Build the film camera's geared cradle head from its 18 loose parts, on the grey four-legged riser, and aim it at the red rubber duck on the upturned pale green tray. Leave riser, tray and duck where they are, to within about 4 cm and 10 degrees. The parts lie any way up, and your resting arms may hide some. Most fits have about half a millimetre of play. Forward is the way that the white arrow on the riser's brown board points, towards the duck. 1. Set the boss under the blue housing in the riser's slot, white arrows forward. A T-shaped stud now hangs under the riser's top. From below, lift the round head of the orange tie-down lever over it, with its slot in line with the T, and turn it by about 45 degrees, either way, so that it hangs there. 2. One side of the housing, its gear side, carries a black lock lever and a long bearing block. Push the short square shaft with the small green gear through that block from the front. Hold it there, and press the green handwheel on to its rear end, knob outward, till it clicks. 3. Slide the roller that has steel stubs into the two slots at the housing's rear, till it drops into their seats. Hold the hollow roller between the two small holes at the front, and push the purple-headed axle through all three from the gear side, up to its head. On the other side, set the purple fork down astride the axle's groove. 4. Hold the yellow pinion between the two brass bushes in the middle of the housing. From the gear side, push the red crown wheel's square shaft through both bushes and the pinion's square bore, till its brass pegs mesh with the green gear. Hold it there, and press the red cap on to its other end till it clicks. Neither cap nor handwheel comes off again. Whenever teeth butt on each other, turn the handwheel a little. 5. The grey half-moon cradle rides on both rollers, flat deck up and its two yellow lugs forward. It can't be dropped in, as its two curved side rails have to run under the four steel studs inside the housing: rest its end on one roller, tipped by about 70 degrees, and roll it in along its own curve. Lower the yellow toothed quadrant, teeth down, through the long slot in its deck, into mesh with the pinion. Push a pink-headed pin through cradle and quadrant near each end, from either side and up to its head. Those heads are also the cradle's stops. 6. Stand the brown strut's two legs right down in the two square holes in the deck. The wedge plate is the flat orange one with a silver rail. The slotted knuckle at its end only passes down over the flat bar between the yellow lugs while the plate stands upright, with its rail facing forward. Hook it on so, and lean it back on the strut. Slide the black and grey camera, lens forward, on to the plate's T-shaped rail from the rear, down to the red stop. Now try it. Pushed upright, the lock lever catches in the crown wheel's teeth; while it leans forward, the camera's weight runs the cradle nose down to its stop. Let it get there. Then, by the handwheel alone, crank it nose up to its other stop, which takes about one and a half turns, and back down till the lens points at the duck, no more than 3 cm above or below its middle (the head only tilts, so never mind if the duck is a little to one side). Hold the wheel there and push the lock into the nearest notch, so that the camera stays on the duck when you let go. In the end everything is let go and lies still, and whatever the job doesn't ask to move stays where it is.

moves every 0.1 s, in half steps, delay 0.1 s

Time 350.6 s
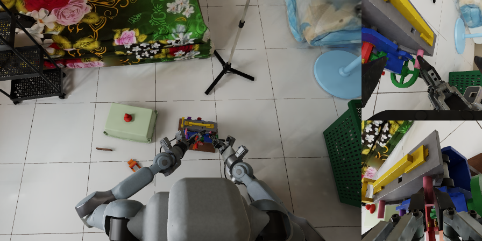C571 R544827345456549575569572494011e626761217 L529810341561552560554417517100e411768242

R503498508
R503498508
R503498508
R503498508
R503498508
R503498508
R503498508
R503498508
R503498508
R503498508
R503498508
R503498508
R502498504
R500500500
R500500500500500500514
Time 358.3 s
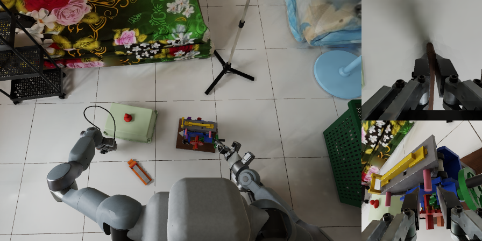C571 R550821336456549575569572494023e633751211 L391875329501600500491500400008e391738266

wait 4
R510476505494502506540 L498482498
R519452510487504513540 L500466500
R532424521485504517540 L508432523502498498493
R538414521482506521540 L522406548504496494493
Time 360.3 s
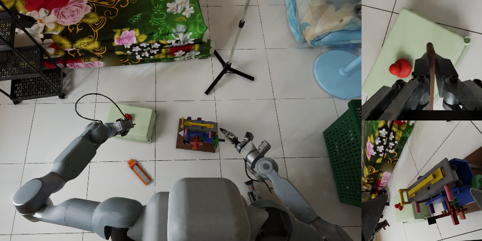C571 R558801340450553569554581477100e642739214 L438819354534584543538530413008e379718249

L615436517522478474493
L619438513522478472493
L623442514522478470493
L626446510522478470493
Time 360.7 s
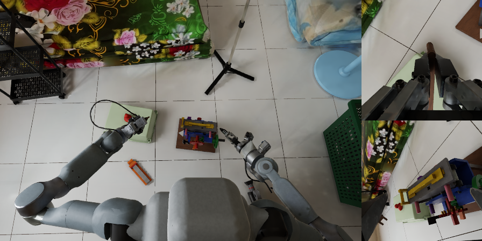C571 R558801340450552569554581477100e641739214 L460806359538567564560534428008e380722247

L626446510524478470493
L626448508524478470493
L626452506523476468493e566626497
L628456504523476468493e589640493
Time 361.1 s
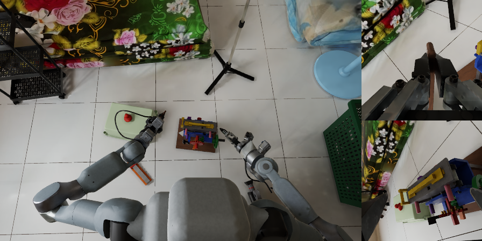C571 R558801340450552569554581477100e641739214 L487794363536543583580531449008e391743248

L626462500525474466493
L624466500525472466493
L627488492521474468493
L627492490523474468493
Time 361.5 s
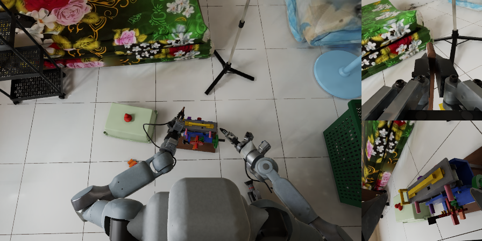C571 R558801340450552569554581477100e641739214 L509786364526520594593520470008e411766247

L620522473520474469493
L615548461520476473493e662562475
L575572460509486485493
L537584465500494494493
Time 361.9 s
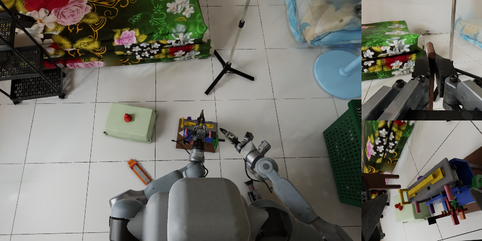C571 R558801340450552569554581477100e641739214 L532788359511499599599502489008e441782245

L505556486
L506532498
L502510506e497498516
L504500504e497498516
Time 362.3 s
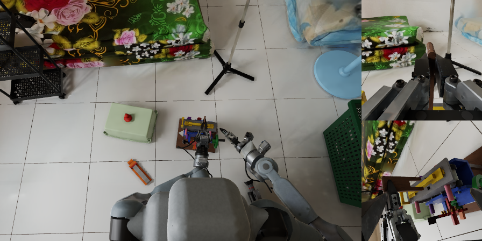C571 R558801340450552569554581477100e641739214 L535798356509499600600500491008e447784243

L504494502
hold
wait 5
L500508500
L500516500500502502493
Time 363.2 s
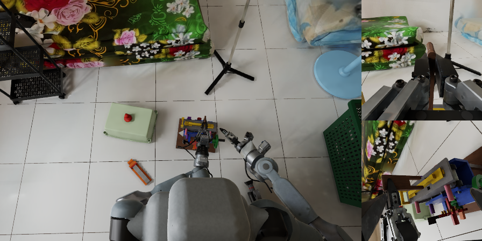C571 R558801340450552569554581477100e641739214 L535798356509499600600500491008e446783245

L500518500
L500514500
L502512500498502500493e493496517
L502510500e490496519
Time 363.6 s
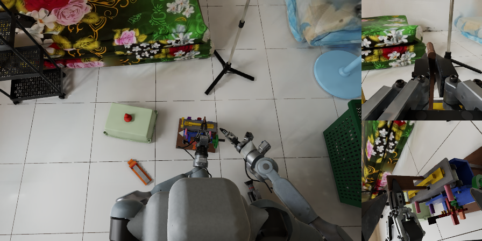C571 R558801340450552569554581477100e641739214 L535801356510500600600501490008e446783245

L502502500
L502504500
L500508500
L500508500
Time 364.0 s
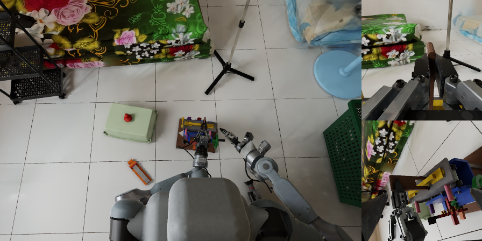C571 R558801340450552569554581477100e641739214 L535802356510500599599501490008e445783247

L502510500e499498516
L502510500e499498518
L502510500
L500510498
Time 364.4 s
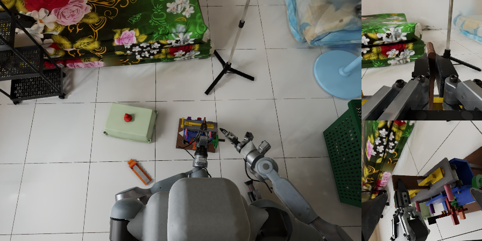C571 R558801340450552569554581477100e641739214 L535803356510500599599501490008e445783249

L500506500
hold
hold
hold
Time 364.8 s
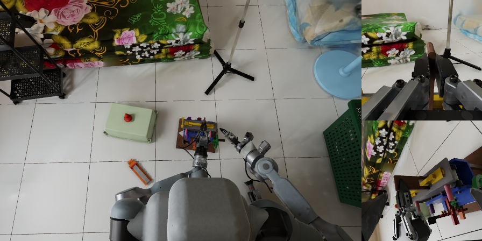C571 R558801340450552569554581477100e641739214 L535804356510500599599501490008e445783249

hold
hold
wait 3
L502506500
L502512500
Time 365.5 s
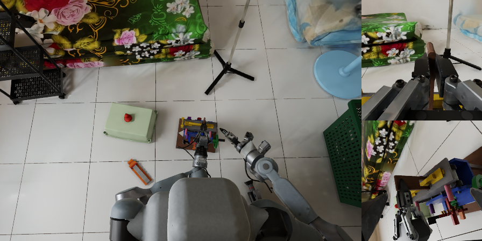C571 R558801340450552569554581477100e641739214 L535804356510500599599501490008e445783249

L500514500
L500512498
L500508498
L500506500e497498514
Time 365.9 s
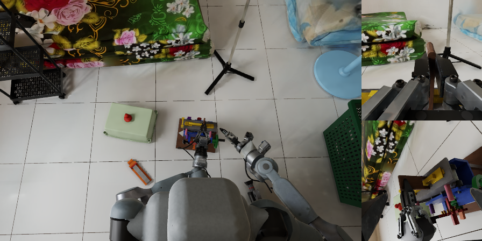C571 R558801340450552569554581477100e641739214 L535807356510500599599501490008e445783250

L500506500e497498514
L500506498
L500506498
L500506498
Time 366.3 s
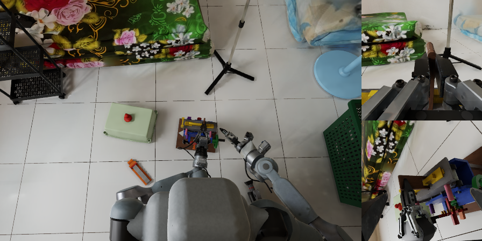C571 R558801340450552569554581477100e641739214 L535807356510499599599501490008e445782251

L500506498
L500506498
L500506498
L500506498
L500506498
L500506500
L500506500
L500506498
L500506498
L500502500
L500500500
L500500500500500500515
L500502500500500500515
L498500500500500500512
L498496500
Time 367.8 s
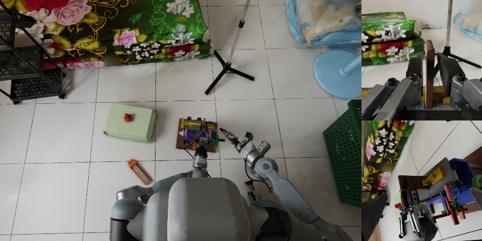C571 R558801340450553569554581477100e641739214 L535807356511500599599501489019e445782251

L498494500
L498494502
L498496502
L498496502
L498496502
L498496502
L498494502
L498496502
L498496502
L498496502
L498496502
L498496502
L498496500
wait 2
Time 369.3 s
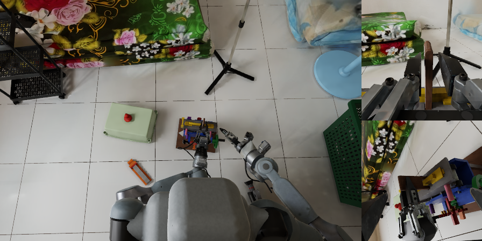C571 R558801340450553569554581477100e641739214 L535807356511499599599501489021e445782251

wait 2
L498500496
L499500492
L497502482
L498504472
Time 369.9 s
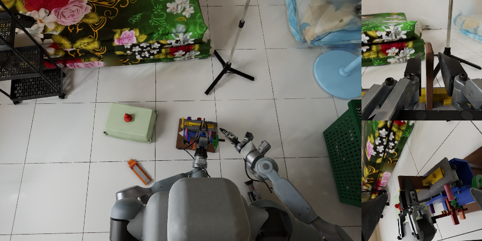C571 R558801340450553569554581477100e641739214 L535806355510499599599501490021e444782250

L497504456
L498504446
L477508440493510513540
L455508438488520527540
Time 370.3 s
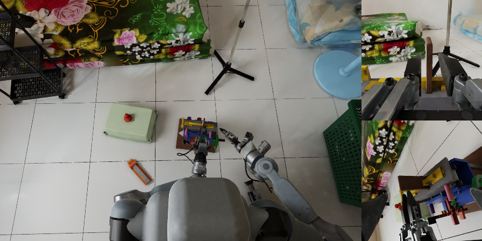C571 R558801340450553569554581477100e641739214 L533807347511500599599503489027e439781246

L428518440485532543540
L425526438480540553537
L412530441480542557526
L418522443482542555513
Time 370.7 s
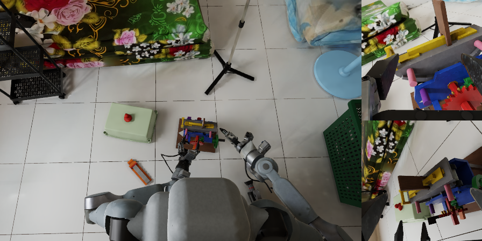C571 R558801340450553569554581477100e641739214 L517814334531521593587533464080e412767244

L416526443480542557500
L418530443480542557500
L416528445482542557500
L416532445480542557500
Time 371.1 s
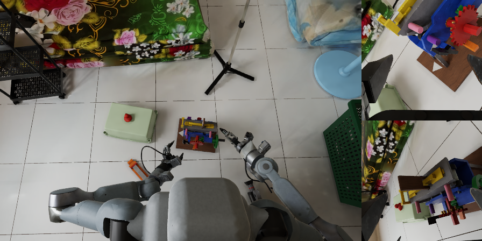C571 R558801340450553569554581477100e641739214 L496823320542554573545557431088e388740248

L414532447480542557500
L414532449482542557500
L412534449481540559500e482446501
L410536449479540559500
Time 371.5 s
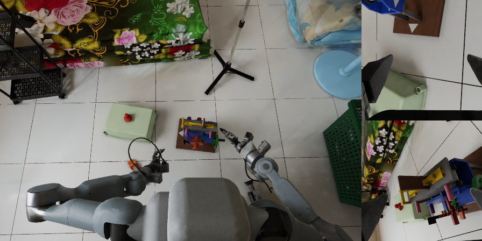C571 R558801340450553569554581477100e641739214 L480830310535578552501556417088e381724249

L413534453480538555500
L415534455482536553500
L416538449482538555500
L416542447480540557500
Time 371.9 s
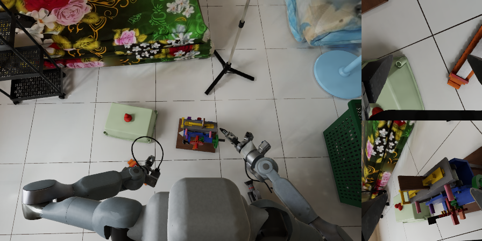C571 R558801340450553569554581477100e641739214 L460837299510594533456534417088e380721252

L421542454482536553500e518538525
L429540458484532547500e519546518
L456544472488516525500
L479546490493506508500
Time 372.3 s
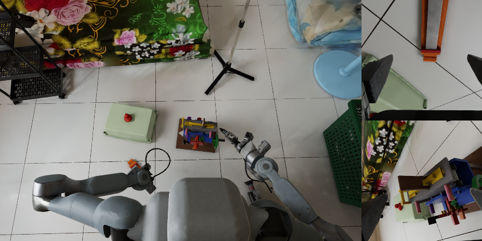C571 R558801340450553569554581477100e641739214 L445845291483596523430505429088e383727258

L488528499
L494510496
L500502496
hold
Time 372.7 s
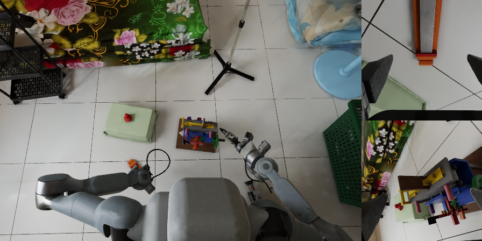C571 R558801340450553569554581477100e641739214 L443849291481596521429502430088e385730259

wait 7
L496530504500500502481
L493560510500500502481
L492548505500500500487
L488548505e509528485
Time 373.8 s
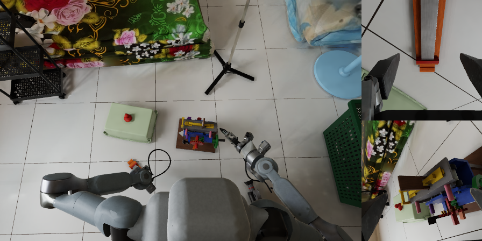C571 R558801340450553569554581477100e641739214 L443856292481596522428502430071e386733260

L489556507e513538483
L489542507
L489536509
L495538512
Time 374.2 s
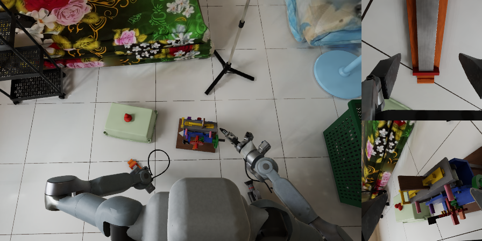C571 R558801340450553569554581477100e641739214 L442865292481596521428501430070e388738258

L493534508
L491526507e509524483
L493522508e508522479
L494520506
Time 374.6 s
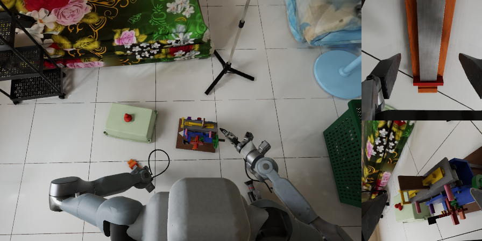C571 R558801340450553569554581477100e641739214 L441872294481596521428501431070e390742257

L495514508
L497512508
L498512506
L498510506e505514486
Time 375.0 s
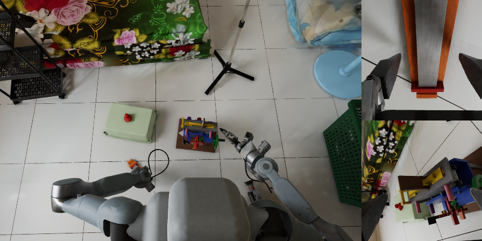C571 R558801340450553569554581477100e641739214 L440875294481596521428501430070e391745255

L498510506e505514484
L498510504
L498504504502498502467
L500500504502500502467
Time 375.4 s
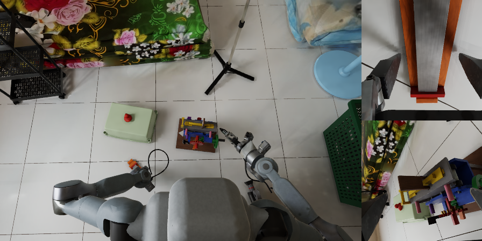C571 R558801340450553569554581477100e641739214 L439877295481596521428501430065e392746254

L502500504500500500477
L500500502500500500487
L500500502500500500487
L500500502500500500487
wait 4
R486504499510498495500 L500482502
R472506496523496492500 L500464502
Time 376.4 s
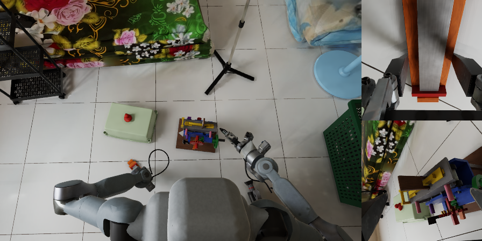C571 R558801340451552570555581479100e641740213 L439876295480596521429501430050e392746254

R445510490535492489500 L520430522497496486490
R433518487545490485500 L541408541492492473490
R419524482551488484500 L557394573491490465490
R417528484554488482500 L568396580489488461490
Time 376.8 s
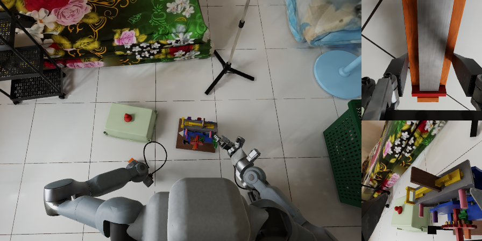C571 R547802339451533580564576508100e634748210 L445864297492599513432504427050e387738254

R423528484547488484500 L566396585489486459490e486472501
R435528489543490483500 L564400583489486459490e492482503
R454522492533494489500 L560402583487484459490
R466520493521496492500 L556404581487486461490
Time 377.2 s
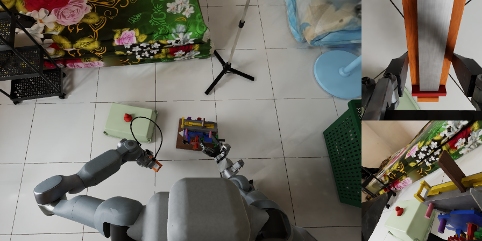C571 R531805337447508584571558539100e623759209 L462841311527596499444515418050e385733256

R484512499510498495500 L556406585487486461490
R496506502 L562408581485484459490
L560410581485484459490
L558410579485484459490
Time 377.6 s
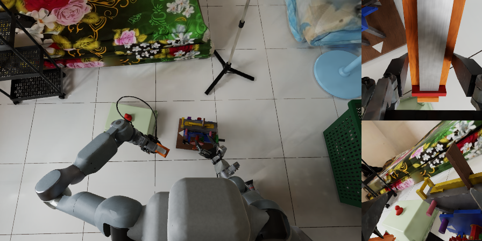C571 R529807337446505584572555542100e620762209 L474825324552585492456518412050e387734261

L560410579485484459490
L560410579483484459490
L562412577483484459490
L562412577483484459490
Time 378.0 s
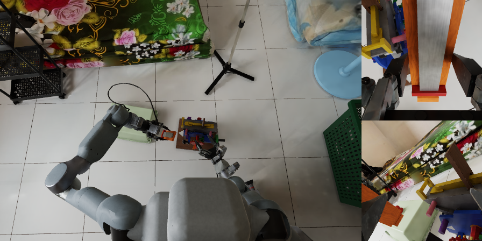C571 R529807337446505584572555543100e620762209 L488806338577563489472517405050e393740269

L562414575483484459490
L562418575483484459490
L549448560487488465490
L536476547488490473490
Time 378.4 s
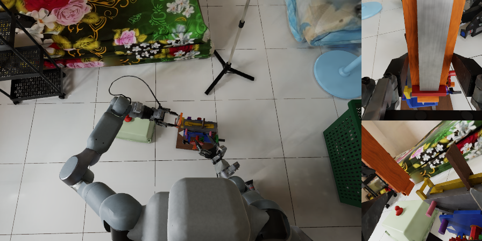C571 R529807337446505584572555543100e620762210 L502789351593535491486511402050e402747276

L516506527493494487490e519506518
L501522510e503494510
L496516502
L498502502
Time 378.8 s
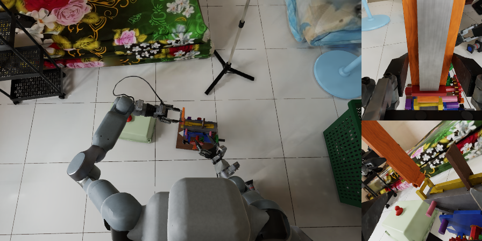C571 R529807337446505584572555543100e620762210 L505790356596527493490508401050e406749280

L498496504
L498496504
L498496502
L500496500
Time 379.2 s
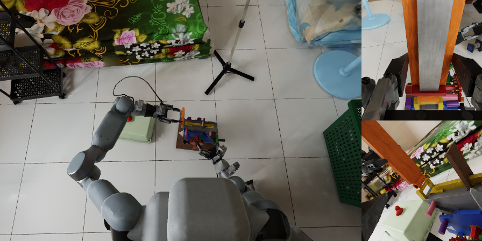C571 R529807337446505584572555543100e620762210 L505791356596527493490508401050e406749280

L500496500
L500496500
L500496500
L500496500
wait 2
Le487474511
Le476450522
L498504498e476438530
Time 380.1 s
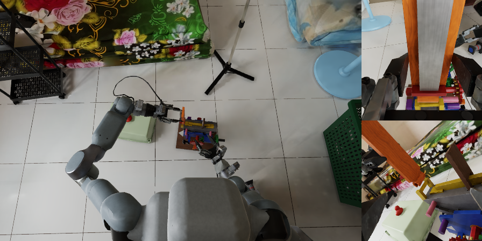C571 R529807337446505584572555543100e620762210 L505790356596526494491508401050e405746282

L498506496e481436533
L498508496e485436533
L496508496e491436535
L496508496e495436536
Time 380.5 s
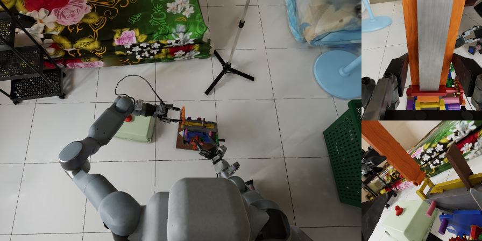C571 R529807337446505584572555543100e620762210 L505789356597525494491508401050e401733288

L494508498e501436536
L496506498e507436539
L498506498e513438539
L498506496e519440540
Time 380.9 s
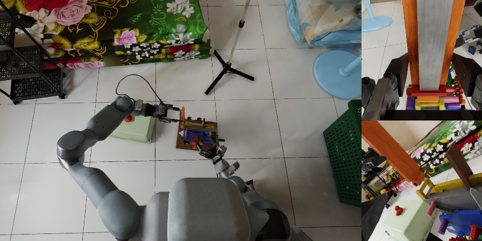C571 R529807337446505584572555543100e620762210 L505789356597525494492508401050e402720296

L498508498e525440540
L498508496e525450536
L498506496
L496506498
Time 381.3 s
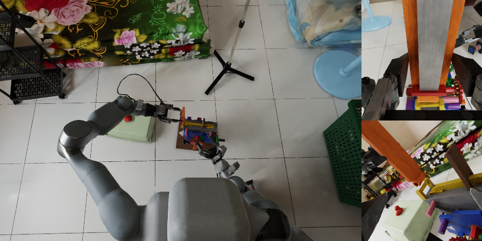C571 R529807337446505584572555543100e620762210 L505790356596526493491508401050e406710302

hold
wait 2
L500504500
L500510502
L500512500e491526487
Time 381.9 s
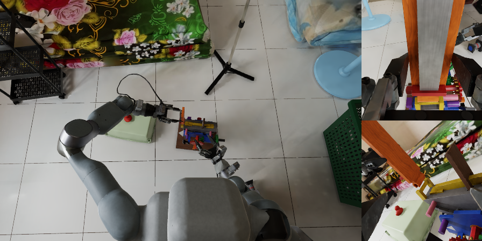C571 R529807337446505584572555543100e620762210 L505791356596527493491508401050e406710303

L500510498e487532481
hold
L498500500
L496500496
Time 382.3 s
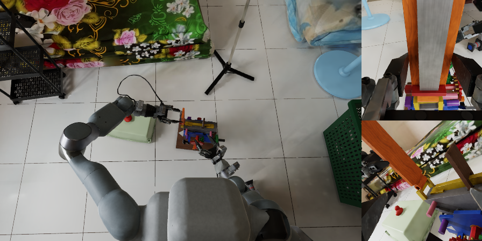C571 R529807337446505584572555543100e620762210 L505792356596527493490508401050e405714301

L496502494e484518479
L498502494e484524477
L500500496
L500502498498498500490
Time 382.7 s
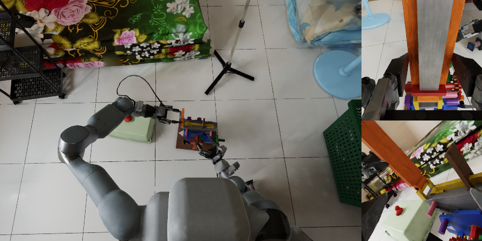C571 R529807337446505584572555543100e620762210 L504792355596527493491508401050e403717298

L500504500496498500490
L500506506492500499490e504524496
L501510510490502501490e510528499
L501508508494500502490
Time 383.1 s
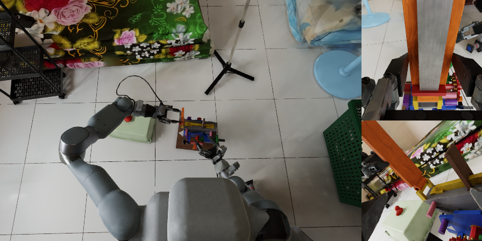C571 R529807337446505584572555543100e620762210 L505793356596526493491504401050e404719298

L500508506494500502490
L499506508494500502490
L500506506
L500504502e498510496
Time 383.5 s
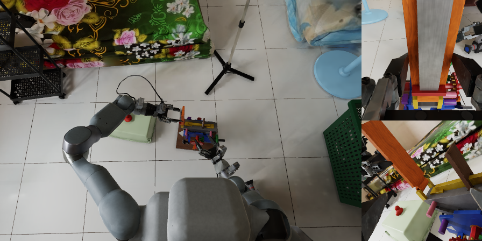C571 R529807337446505584572555543100e620762210 L505794357596527491491500400050e405721299

Le498510494
hold
hold
hold
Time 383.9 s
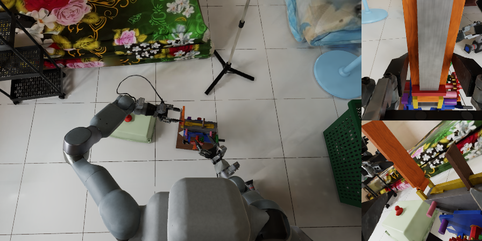C571 R529807337446505584572555543100e620762210 L505794358596527491491500400050e406723299

L498504500
L498510500498500498490
L498512500
L500512500
L500506500
Le496510494
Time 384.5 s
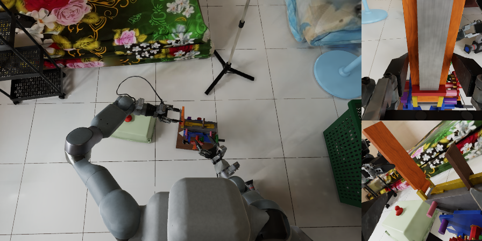C571 R529807337446505584572555543100e620762210 L505796358596526491491499400050e406724299

Le497510492
hold
hold
hold
